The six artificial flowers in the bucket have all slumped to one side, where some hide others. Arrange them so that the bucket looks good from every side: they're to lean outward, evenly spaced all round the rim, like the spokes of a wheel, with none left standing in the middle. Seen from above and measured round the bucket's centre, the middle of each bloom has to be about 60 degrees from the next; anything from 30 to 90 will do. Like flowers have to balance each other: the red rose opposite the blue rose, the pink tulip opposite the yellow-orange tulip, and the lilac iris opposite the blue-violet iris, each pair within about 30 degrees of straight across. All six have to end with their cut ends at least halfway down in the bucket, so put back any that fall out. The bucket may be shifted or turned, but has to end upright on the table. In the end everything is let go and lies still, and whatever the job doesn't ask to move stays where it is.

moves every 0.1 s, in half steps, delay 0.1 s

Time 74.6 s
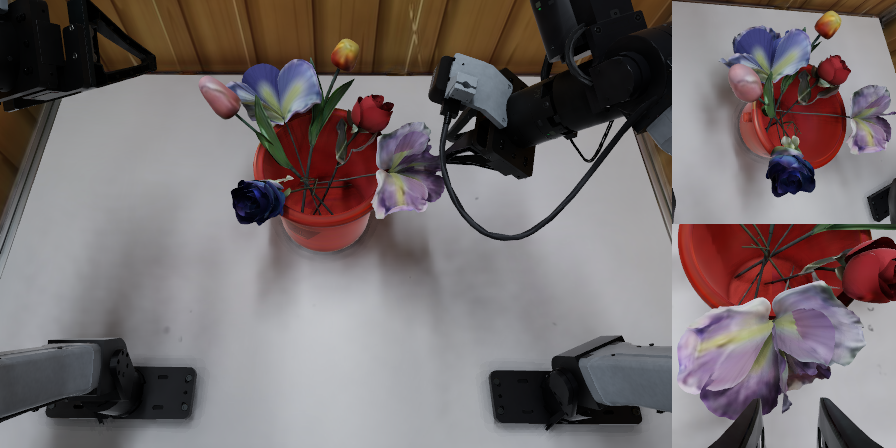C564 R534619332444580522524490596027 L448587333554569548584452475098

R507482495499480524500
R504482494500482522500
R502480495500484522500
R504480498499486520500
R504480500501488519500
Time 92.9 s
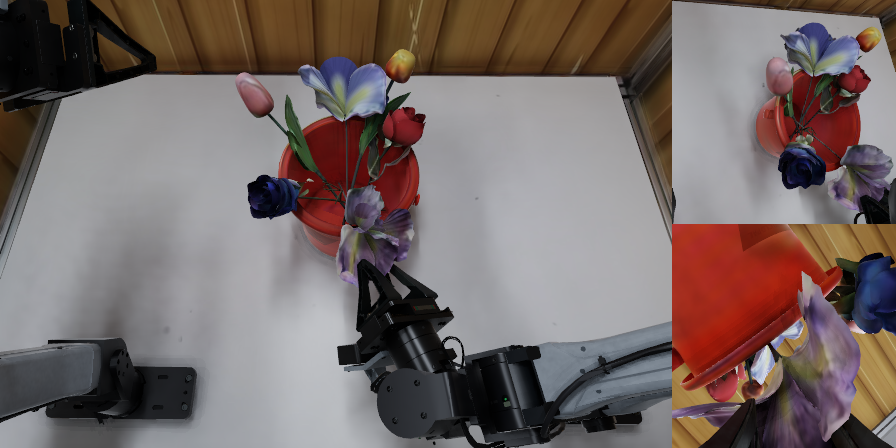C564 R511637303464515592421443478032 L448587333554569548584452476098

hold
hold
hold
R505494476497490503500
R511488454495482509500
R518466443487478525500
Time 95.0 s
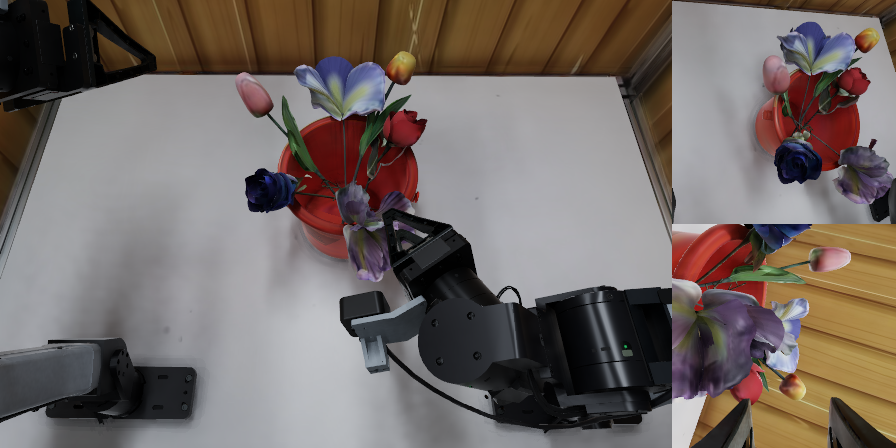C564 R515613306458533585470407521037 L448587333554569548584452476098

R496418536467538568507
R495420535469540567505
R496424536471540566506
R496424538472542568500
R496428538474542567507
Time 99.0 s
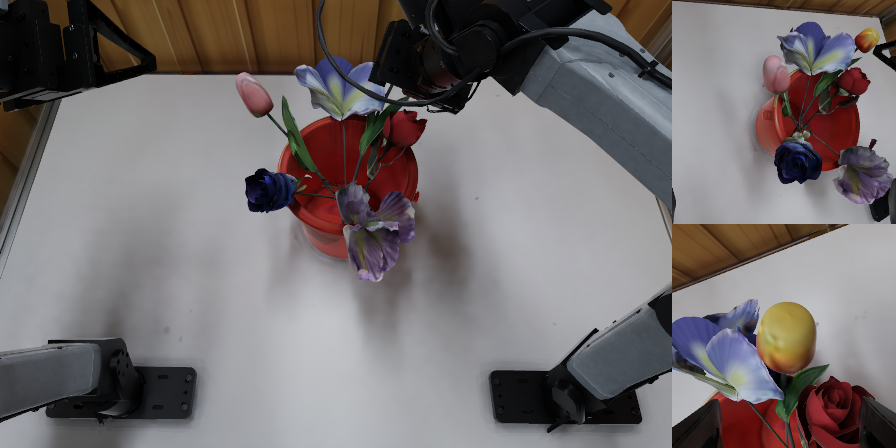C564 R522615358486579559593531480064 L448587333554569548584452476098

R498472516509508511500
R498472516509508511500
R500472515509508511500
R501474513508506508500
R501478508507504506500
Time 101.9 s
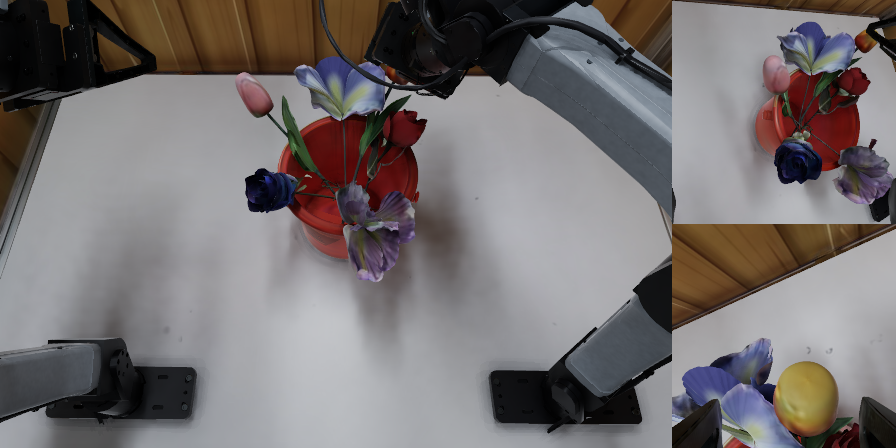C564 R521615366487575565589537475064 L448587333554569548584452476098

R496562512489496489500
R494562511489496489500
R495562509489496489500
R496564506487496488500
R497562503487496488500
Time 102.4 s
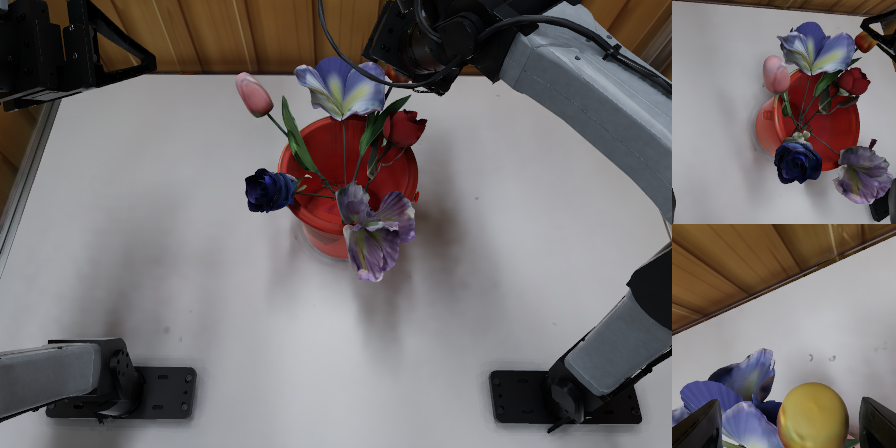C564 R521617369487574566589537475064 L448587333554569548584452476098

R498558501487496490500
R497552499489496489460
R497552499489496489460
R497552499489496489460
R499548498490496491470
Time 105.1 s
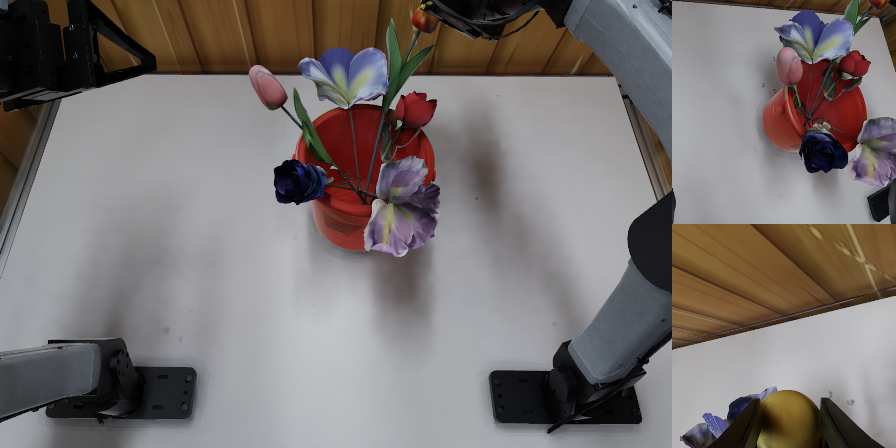C564 R533611388458566562583556497027 L448587333554569548584452476098

R508376494531476522490
R507382465533490512490
R507374443538500508490
R505374418538510504490
R503382408537518500490
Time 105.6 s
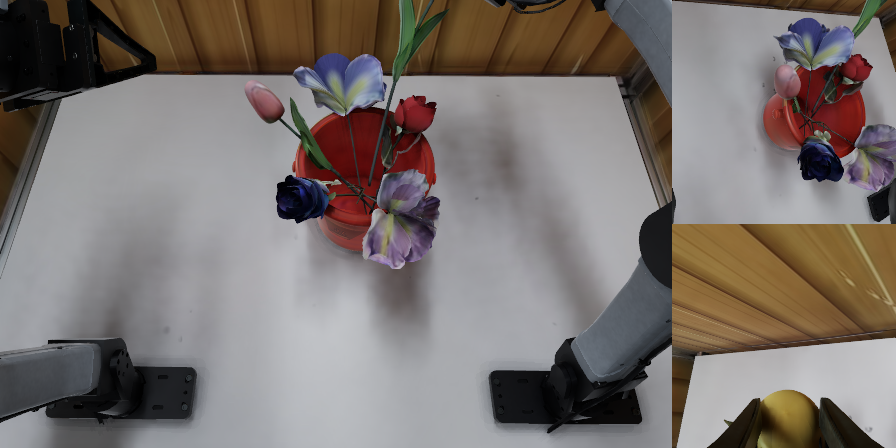C564 R537598388450553568578561510027 L448587333554569548584452476098

R497404404532524498490
R495422405529530497490
R504440436522526500490
R512444435520528502490
R517450430521528504490
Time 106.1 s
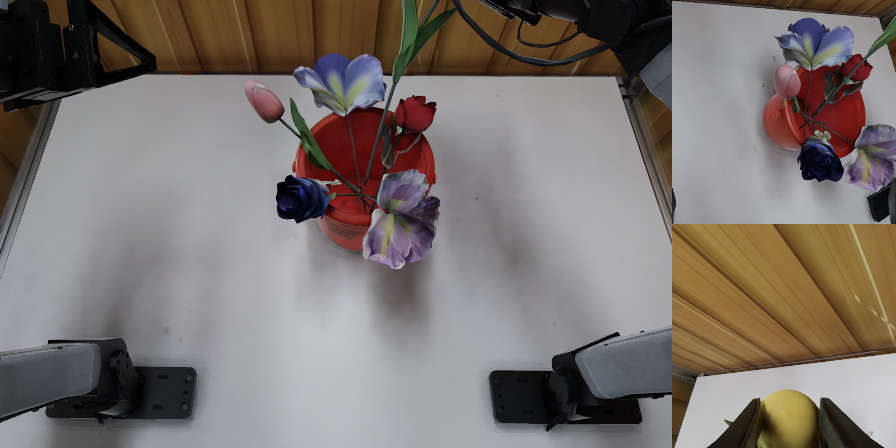C564 R535587372461543581583554511027 L448587333554569548584452476098

R512450424522526506490
R520444429524524510490
R525450440522522512490
R524462447518518512490
R520466453514514514490
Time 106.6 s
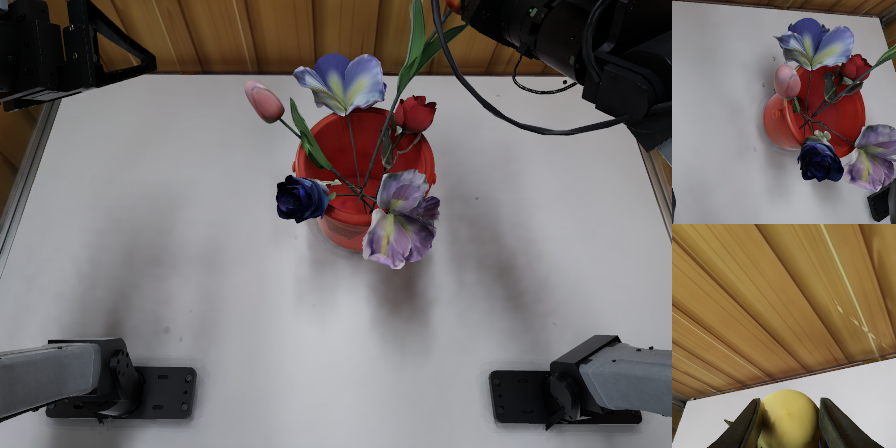C564 R536585361472535589585552507027 L448587333554569548584452476098

R516466459512512513490
R513464462512510514490
R512464465512508514490
R512466465512506513490
R510464466512506513490
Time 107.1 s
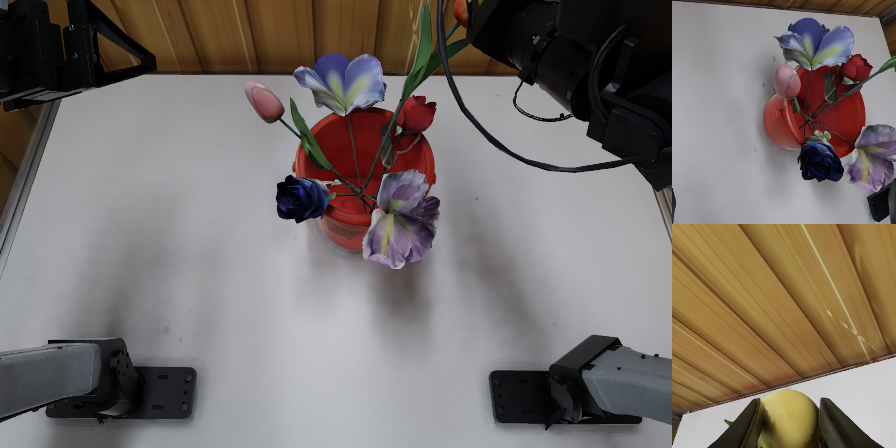C564 R538585356477532592585553503027 L448587333554569548584452476098

R509464468512504513490
R506464474512504513490
R506466478510502513490
R505466481509502511490
R503466481507500512490
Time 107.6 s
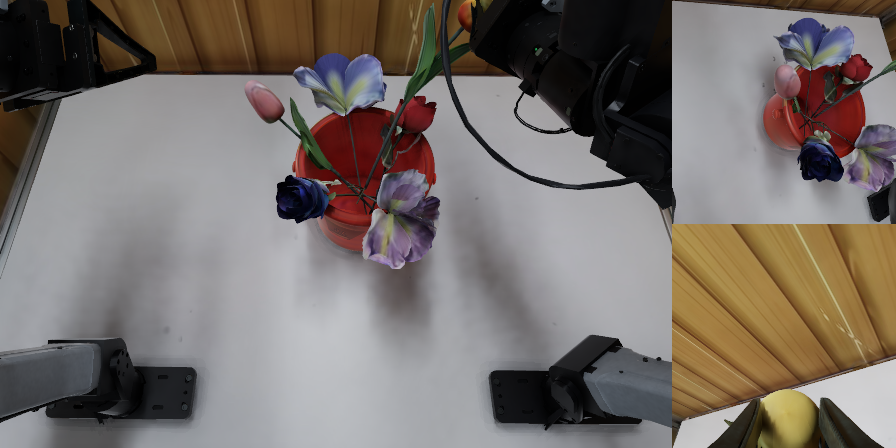C564 R539585354479530593585553503027 L448587333554569548584452476098

R503466481507500512490
R501466482507500512490
R502470484506500510490
R502476490505500507490
R500484496
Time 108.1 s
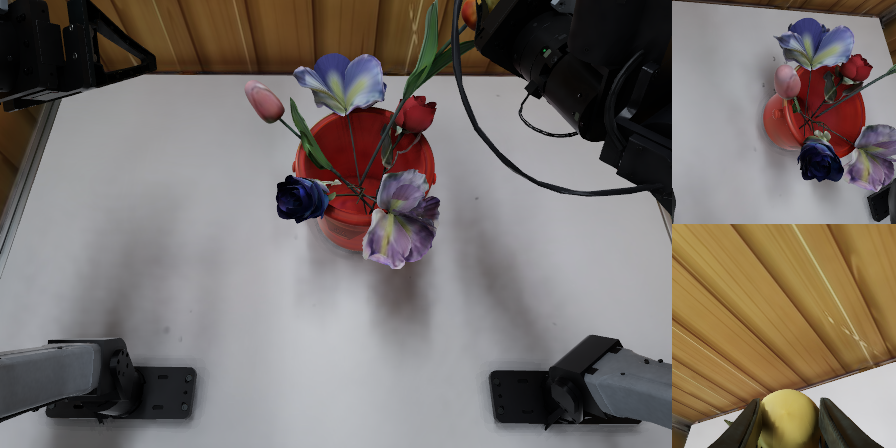C564 R539582352478527594583556503027 L448587333554569548584452476098

R499488498
R499488498
R500490500
R500490500
R500494500
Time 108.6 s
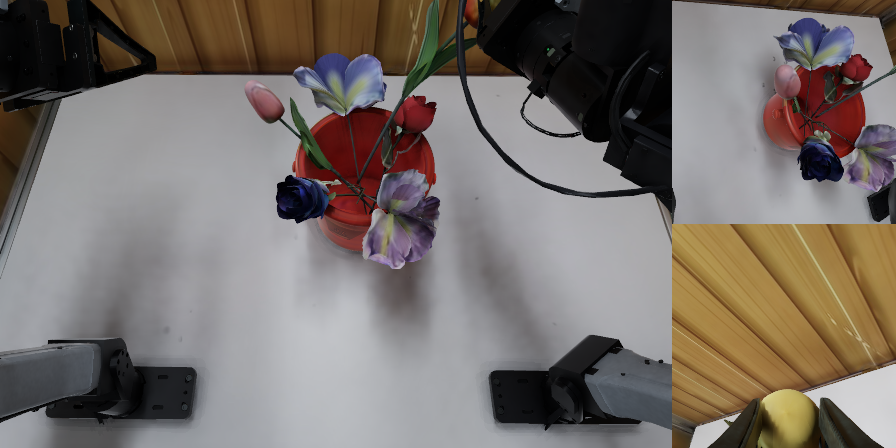C564 R539581352478526594582557504027 L448587333554569548584452476098

hold
hold
hold
R522498480509504507490
R545498462517508515490
R550508458514508514490
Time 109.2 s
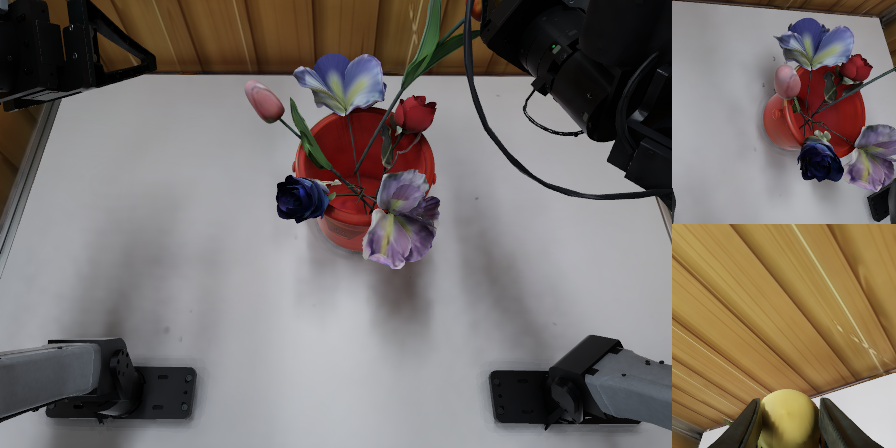C564 R541578351477520595580559506027 L448587333554569548584452476098

R555534460510512513490
R553560465505516513490
R558578463502518514490
R543560478499516509490
R537566480500516511490
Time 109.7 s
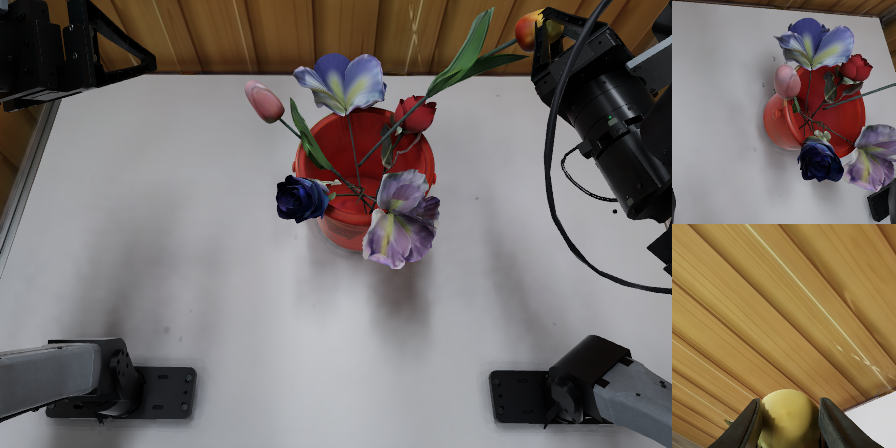C564 R552579339482505598572568510027 L448587333554569548584452476098

R535578479499518513490
R538602471496520512490
R527576482495516509490
R512582493494516507490
R493594499492514508490
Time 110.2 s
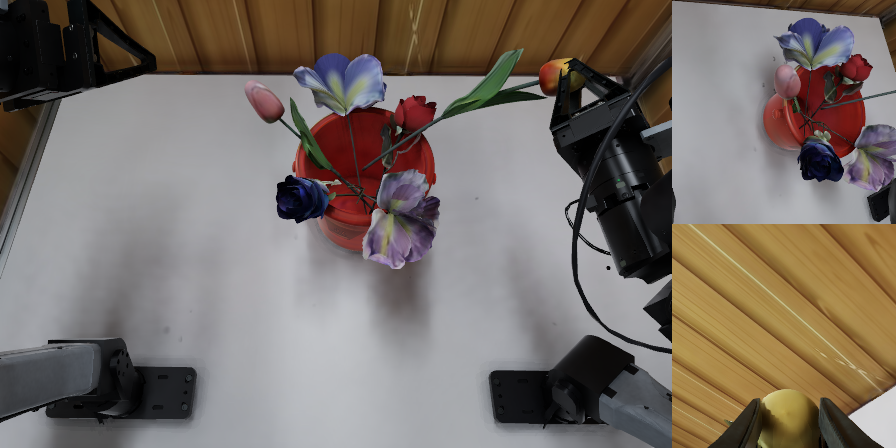C564 R558588333491498600565575507027 L448587333554569548584452476098

R489602500489512505490
R489602505489514505490
R486600508490512506490
R486590508490510502490
R485592511487508499490
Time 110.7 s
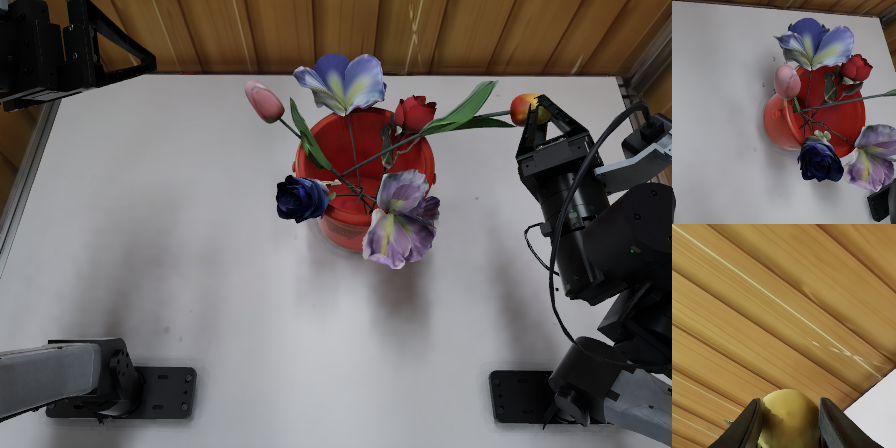C564 R554601333496498600559581504027 L448587333554569548584452476098

R484584509488506498490
R483584507488504498490
R487576505490504496490
R492568506491504495490
R493562505491502495490
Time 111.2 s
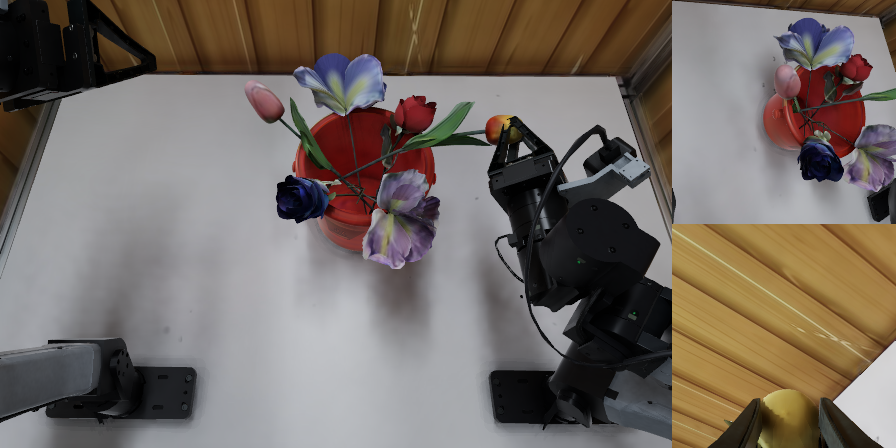C564 R551610334498501600556583501027 L448587333554569548584452476098

R493560503491502493490
R493558503491500495490
R494556502491500495490
R494556502491500495490
R494554500493500494490
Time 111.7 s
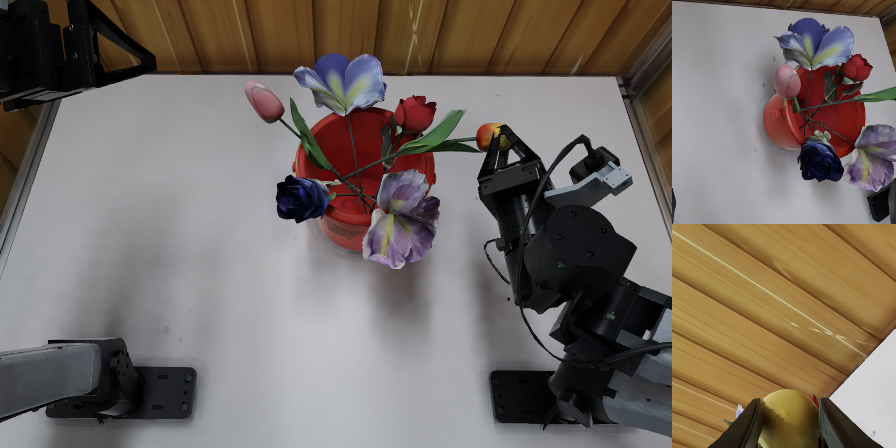C564 R550615335499502600555584499027 L448587333554569548584452476098

R494550500492500492490
R498546501492502490490
R500538500492502492490
R502536499492500492529
R502534499493500494529
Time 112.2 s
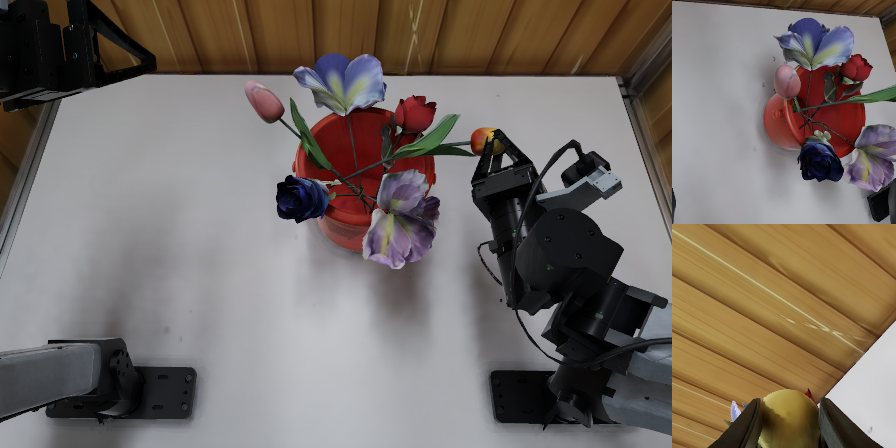C564 R549617335499502600555584499029 L448587333554569548584452476098

R502534499495500493523
R502530499495500493500
R500520500496500495500
R500508500
R500506500
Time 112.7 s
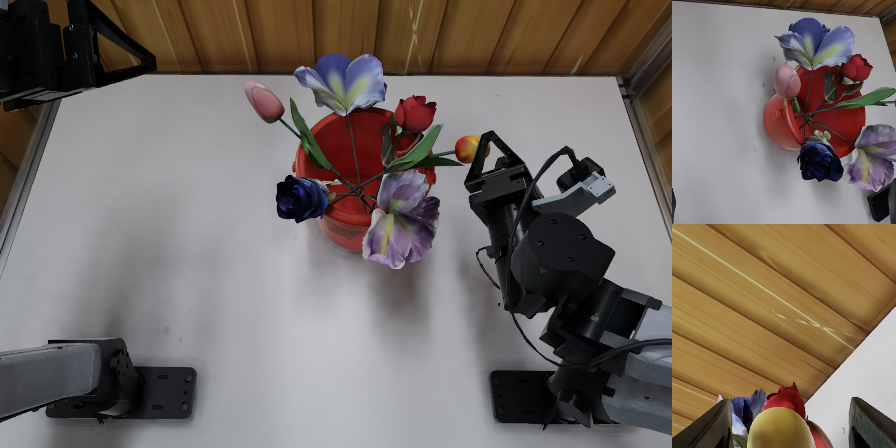C564 R549621335499504600556583497054 L448587333554569548584452476098

R500504500
R500504500
hold
hold
hold
R506478482499496498500
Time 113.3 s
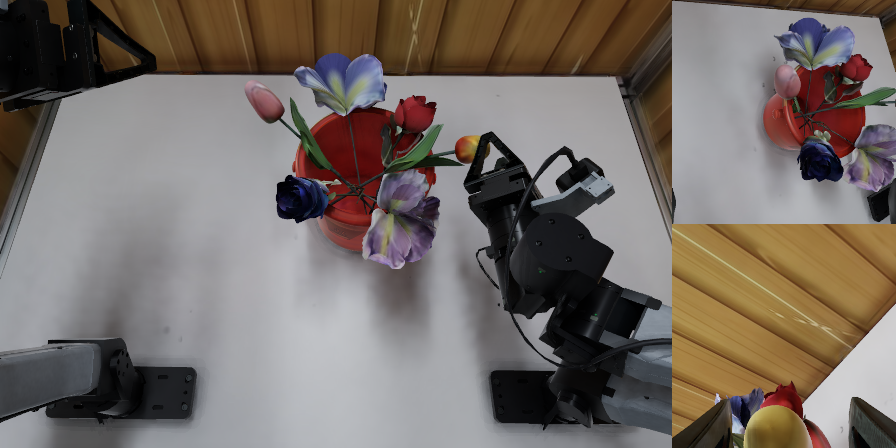C564 R549621335499505600557582497054 L448587333554569548584452476098

R510452468501492497500
R508412462497482503500
R504382468492474506500
R494384470487466516522
R485400469483460522522
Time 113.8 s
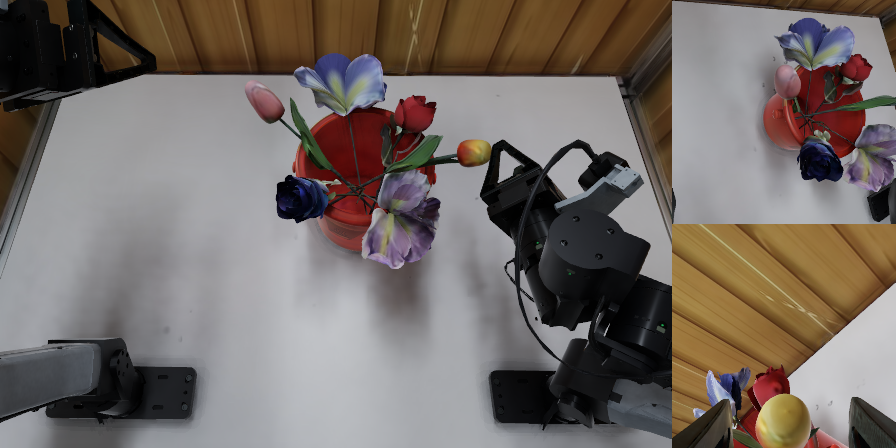C564 R551616329492517598566575493060 L448587333554569548584452476098

R488418461476460525531
R487422453471460525521
R489420442469466524512
R491422437465470521500
R495428435463478520500
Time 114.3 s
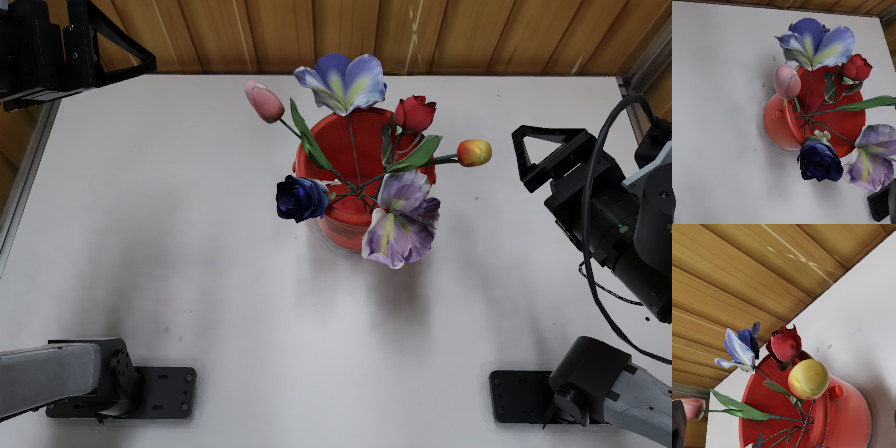C564 R554605319473539588565575486097 L448587333554569548584452476098

R499430434461486520500
R496438448470490521500
R493446466481496521500
R492462475487496516500
R496468480491498515500
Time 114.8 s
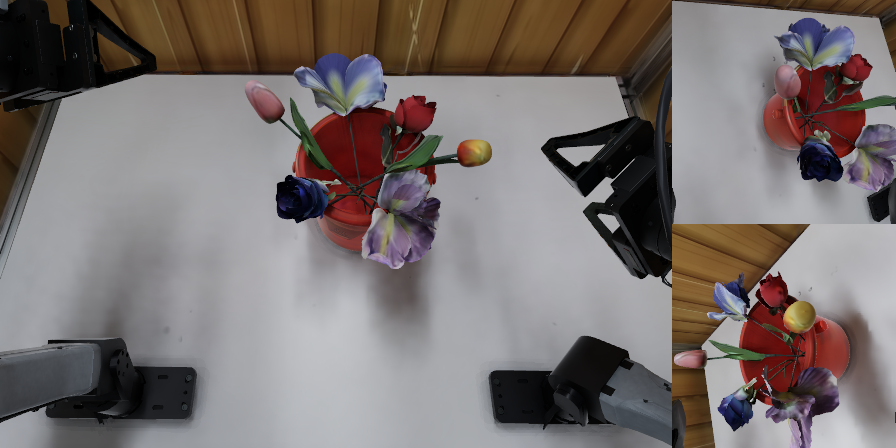C564 R556597308466559573563572472098 L448587333554569548584452476098

R497468482492498512500
R497468482492498512500
R498470484494500511500
R498472486496500510500
R499474492499500509500
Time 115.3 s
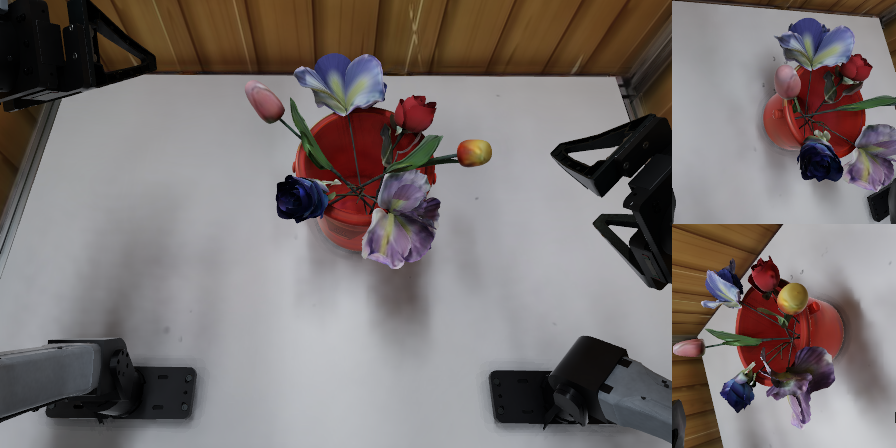C564 R556595305464564568561571466098 L448587333554569548584452476098

R497476497501500508500
R497480497500498506500
R497482497502498506500
R497482497502498506500
R499482498504498505500
